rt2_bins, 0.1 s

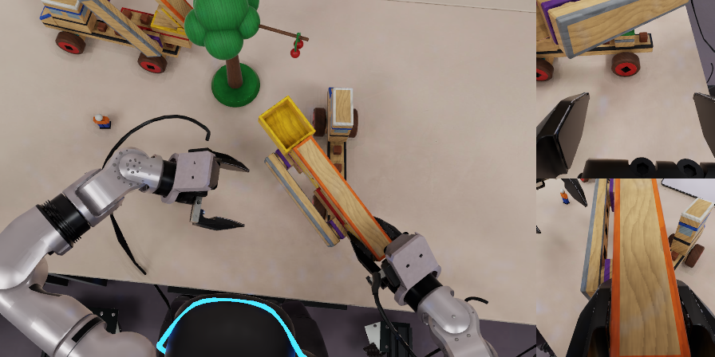R 217 -152 179, 70 61 -36, 67 -74 3, 31. L 258 27 148, -2 -87 -50, -100 2 0, 80. Camera 75 -31 917, 27 2 -96, 9 -100 0

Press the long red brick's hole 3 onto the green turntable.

0 132 127 127 130 127 127 255 128 128 128 128 128 128 18
